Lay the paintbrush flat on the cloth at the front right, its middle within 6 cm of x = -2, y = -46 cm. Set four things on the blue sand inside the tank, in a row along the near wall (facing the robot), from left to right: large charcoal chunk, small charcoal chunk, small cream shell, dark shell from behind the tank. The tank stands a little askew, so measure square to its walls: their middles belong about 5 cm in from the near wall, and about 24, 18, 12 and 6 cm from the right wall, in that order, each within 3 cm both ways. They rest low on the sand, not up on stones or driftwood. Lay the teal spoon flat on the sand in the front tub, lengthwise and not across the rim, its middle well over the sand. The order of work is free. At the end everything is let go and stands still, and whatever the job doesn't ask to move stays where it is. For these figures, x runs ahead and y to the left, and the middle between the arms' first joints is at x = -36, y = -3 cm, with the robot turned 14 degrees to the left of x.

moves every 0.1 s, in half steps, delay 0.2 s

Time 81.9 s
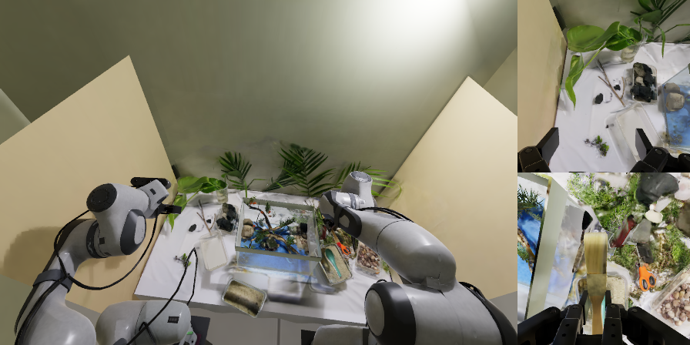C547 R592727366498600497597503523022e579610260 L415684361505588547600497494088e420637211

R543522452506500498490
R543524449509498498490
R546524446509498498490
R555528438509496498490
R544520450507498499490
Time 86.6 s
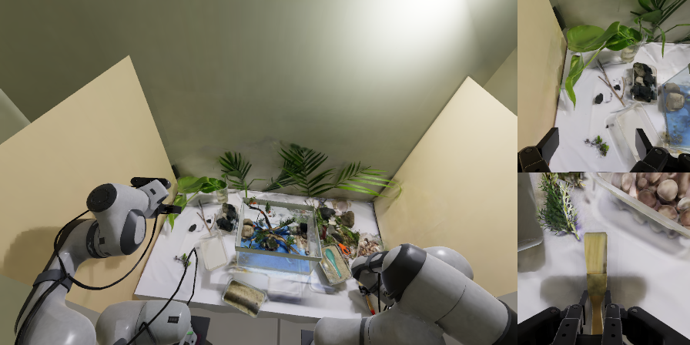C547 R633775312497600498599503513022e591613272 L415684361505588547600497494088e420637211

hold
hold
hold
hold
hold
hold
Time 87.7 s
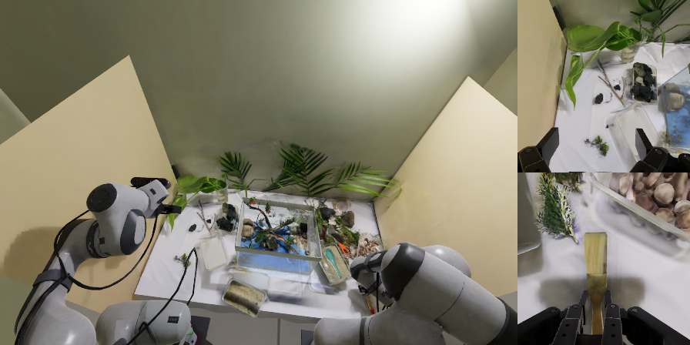C547 R633776313499600500599501512022e591613272 L415684361505588547600497494088e420637211

R500498500500500500516
R500498500500500500516
R498498501500500500509
R504478507
R508456512
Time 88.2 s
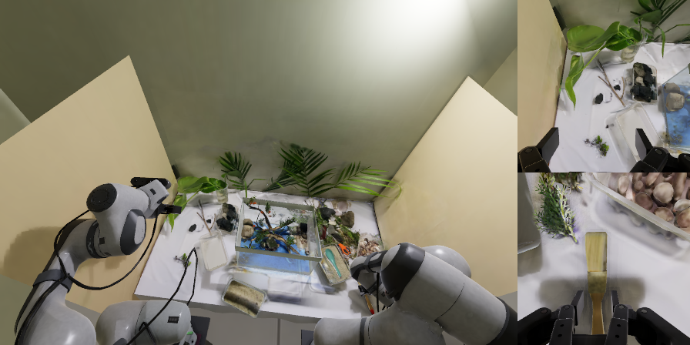C547 R633776313499600500599501512037e591613272 L415684361505588547600497494088e420637211

R508420527
R507390542
R483376563501502502500
R460376575501500502500
R436398570500498500500
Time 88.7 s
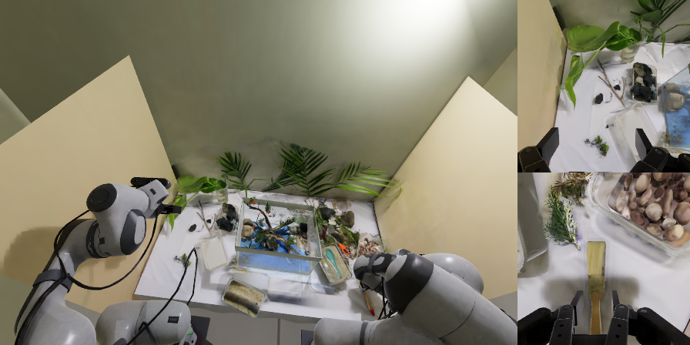C547 R634768317498600499599502515038e589611264 L415684361505588547600497494088e420637211

R423420557497496500500
R419440544496496498500
R445460525
R442466522494500500493
R436470521496498501493
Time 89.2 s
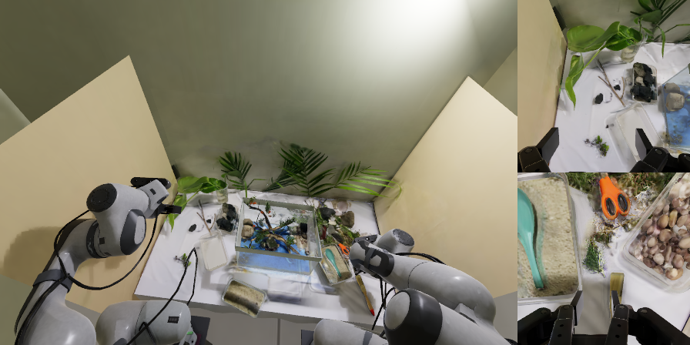C547 R622753330497600502598502520038e583610250 L415684361505588547600497494088e420637211

R423470528496498501495
R438472523
R441476520496500501500
R448480517
R451482517496502501500
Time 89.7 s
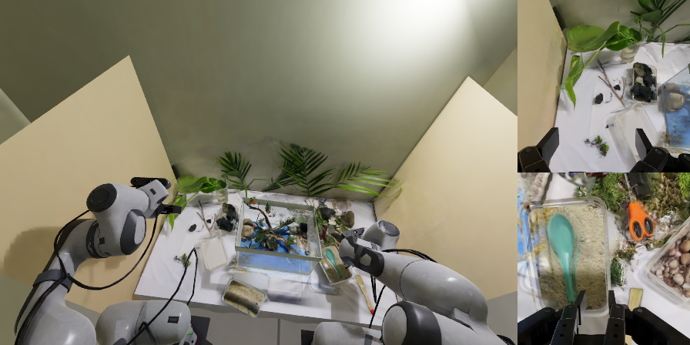C547 R610750335497600501597503525030e582610248 L415684361505588547600497494088e420637211

R456482517
R462482515
R477484510496504498500
R481484509496504498500
R483486507496504498500
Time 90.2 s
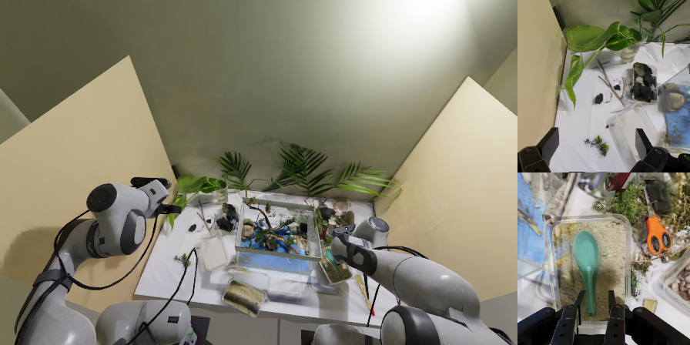C547 R602750338495600502596504527030e581610248 L415684361505588547600497494088e420637211

R483486507496506498500
R481486509496506498500
R480486510494506500500
R482488510494504500500
R488488508494504500500
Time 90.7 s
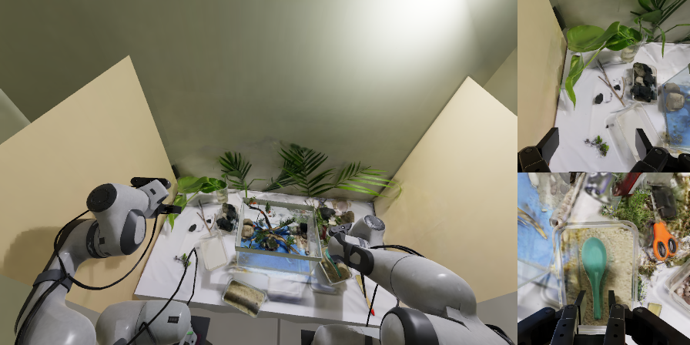C547 R599749339495600502596504528030e581610248 L415684361505588547600497494088e420637211

R494490505496506498500
R497490503495506497500
R498490501495506497500
R498490501495506497500
R501490502494506500500
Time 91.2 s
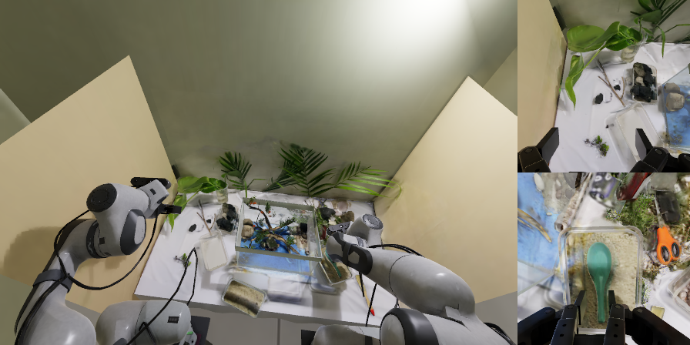C547 R597749340495600502596504529030e581610248 L415684361505588547600497494088e420637211

R501492502494506500500
R501492502494506500500
R501492502493506498500
R503492500495506497500
R503492500495506497500
R503492500495506497500
R503492500495506497500
R503492500495506497500
R503492500496504498500
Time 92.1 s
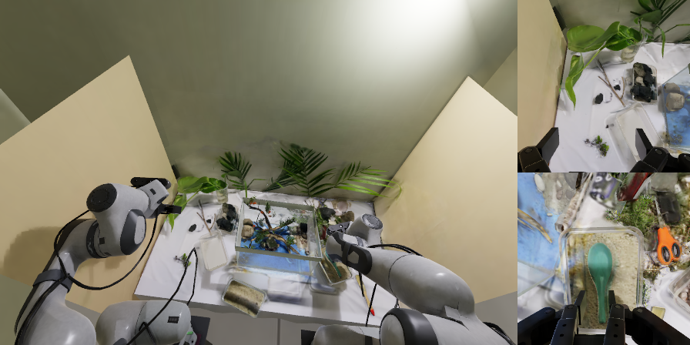C547 R597749340495600502596504528030e581610248 L415684361505588547600497494088e420637211

R506494500
R507496499
R506498498
R506500498
R506500498
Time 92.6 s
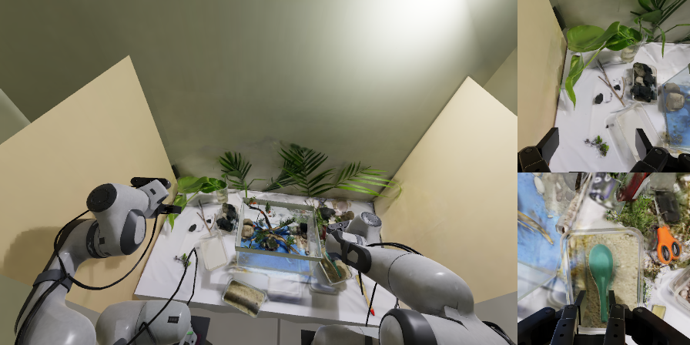C547 R596748341495600501596504526030e581610248 L415684361505588547600497494088e420637211

R506500498
R506500498
R506500498
R506500498
R506500498
R506500498
R504500499
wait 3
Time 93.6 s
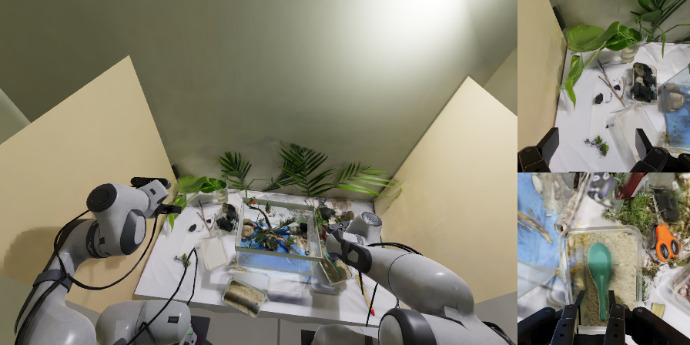C547 R597748341495600500597504526030e580610248 L415684361505588547600497494088e420637211

hold
R500506500
R501512502500498500500
R501516502
R503520503500496500500
R504522505
R504522507
R505524509503494500500
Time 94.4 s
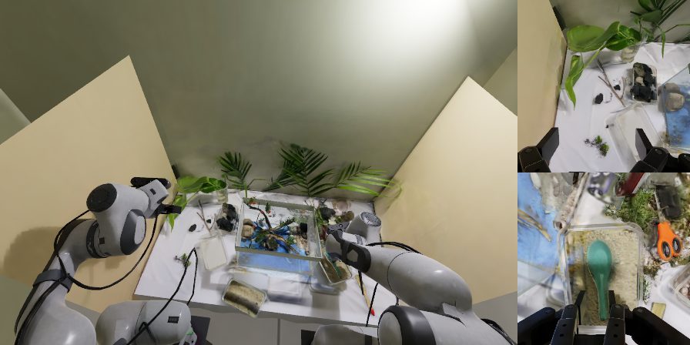C547 R597749340496600499596505526030e580610250 L415684361505588547600497494088e420637211

R505524509503492500500
R504524510504492502500
R504524510504492502500
R504524510504492502500
R502524509504492502500
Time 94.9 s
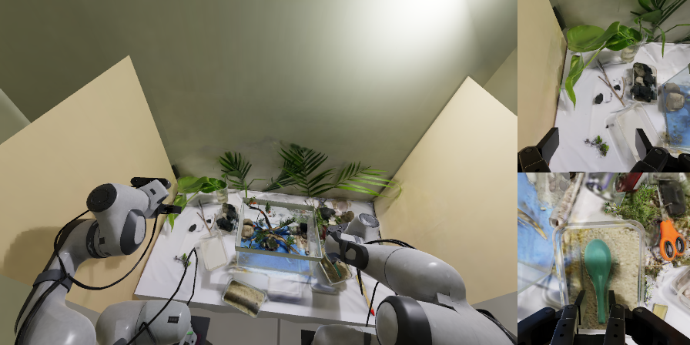C547 R597752340496600498596504527030e581610253 L415684361505588547600497494088e420637211

R501524510504494502500
R501524510505494503500
R501524510505494503500
R498524510505494503500
R497526508505496503500
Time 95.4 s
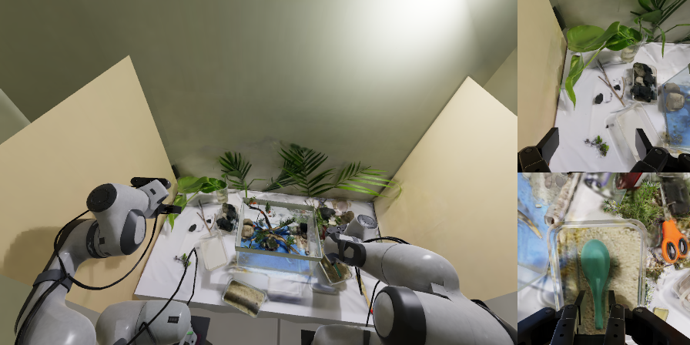C547 R598755340497600497596504528030e581610257 L415684361505588547600497494088e420637211

R497524508505496503500
R494522508504496505500
R494520508504496505500
R494516508505496506500
R495514510507496505500
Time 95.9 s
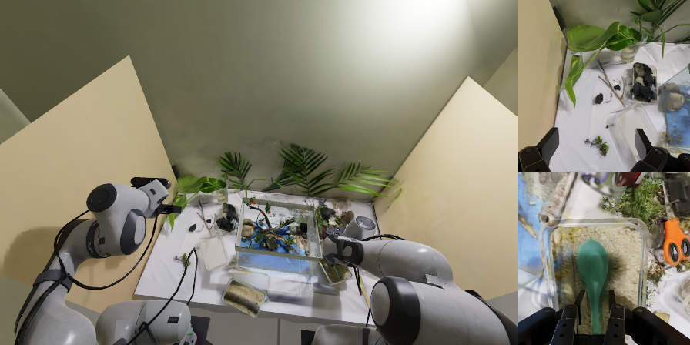C547 R598759340497600497596504529030e581610261 L415684361505588547600497494088e420637211

R495514510507496505500
R495514510507498505500
R494514508507498505500
R495514507505498503500
R495516507505496503500
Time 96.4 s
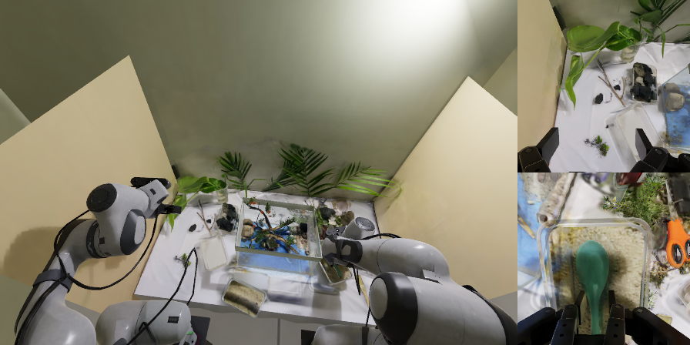C547 R598760340497600497596504529030e582610263 L415684361505588547600497494088e420637211

R495516507505496503500
R495518507505496503500
R500500500500500500500
hold
hold
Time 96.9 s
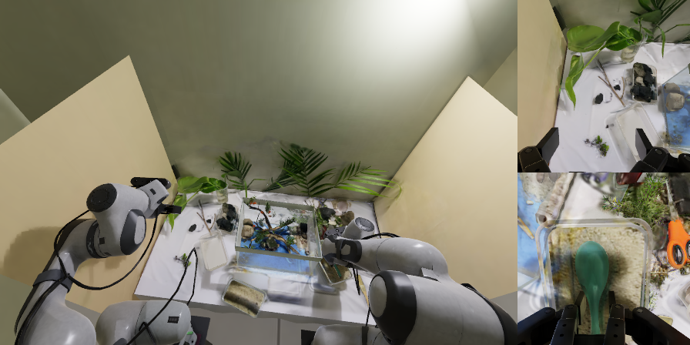C547 R598761340497600497596504529030e582610264 L415684361505588547600497494088e420637211

hold
R500500500500500500469
R500500500500500500469
R499502498500500500472
R493504495498500501482
R493504495498500501484
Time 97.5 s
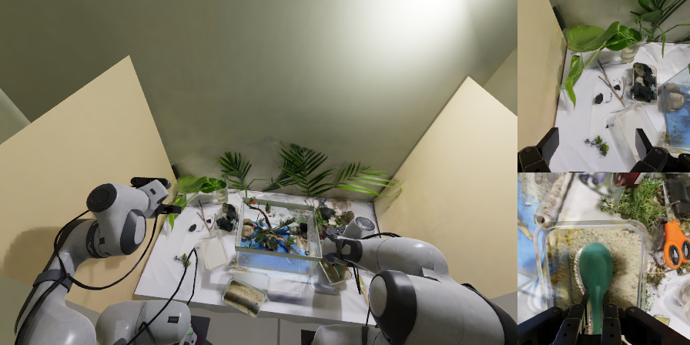C547 R599760341497600497596503529017e582610264 L415684361505588547600497494088e420637211

R493504495500500500484
R495504497500500500484
R495504497
R495504497
R495504497
R495504497
